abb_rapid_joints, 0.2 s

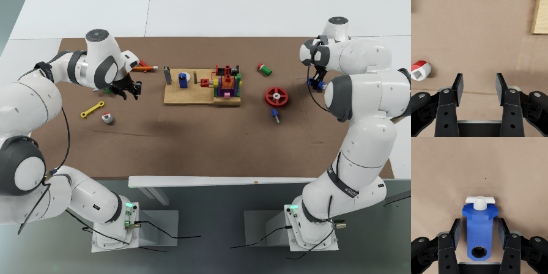R joints 10 21 -19 -112 -1 126 121, 580 -524 19, -11 -14 -98, -79 61 0, 54. L joints -37 -20 19 -141 7 124 -16, 431 342 141, 1 -1 -100, -1 -100 1, 45. Camera -179 1 1049, 42 2 -91, 0 -100 -2
T_ROB_R: MoveAbsJ [9.7,20.7,-19.4,-112.0,-1.0,126.3,121.0], vmax, fine, tool0;
T_ROB_R: g_MoveTo 54.1;
T_ROB_L: MoveAbsJ [-36.6,-20.1,18.7,-141.4,7.2,124.2,-16.1], vmax, fine, tool0;
T_ROB_L: g_MoveTo 44.9;

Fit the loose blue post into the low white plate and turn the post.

T_ROB_R: MoveAbsJ [9.6,20.5,-19.3,-112.3,-1.1,126.3,121.1], vmax, fine, tool0;
T_ROB_L: g_MoveTo 44.5;
